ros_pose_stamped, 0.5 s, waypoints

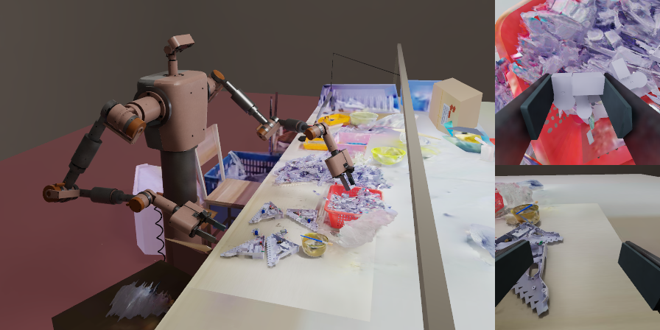R 370 -410 132, 94 0 -35, -1 -100 -1, 78. L 751 212 122, 49 -10 -87, -38 -92 -11, 41. Camera 942 -1679 895, -32 88 -34, 94 34 0
right_pose: {position: {x: 0.3696, y: -0.4101, z: 0.1321}, orientation: {x: -0.822, y: 0.008, z: -0.570, w: 0.003}}
right_gripper: {position: 0.0780}
left_pose: {position: {x: 0.7515, y: 0.2118, z: 0.1221}, orientation: {x: -0.945, y: 0.200, z: -0.257, w: 0.002}}
left_gripper: {position: 0.0407}

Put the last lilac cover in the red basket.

right_pose: {position: {x: 0.3705, y: -0.4120, z: 0.1313}, orientation: {x: -0.822, y: 0.008, z: -0.569, w: 0.003}}
left_pose: {position: {x: 0.7708, y: 0.2203, z: 0.1187}, orientation: {x: -0.947, y: 0.192, z: -0.258, w: 0.000}}
left_gripper: {position: 0.0297}
